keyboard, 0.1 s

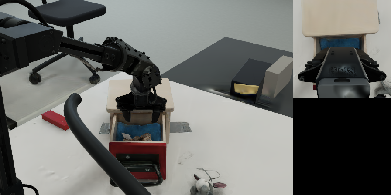R -11 397 623, -1 90 43, 100 2 -2, 48. Camera 512, 0 49 87, 100 0 0

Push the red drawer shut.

> x1
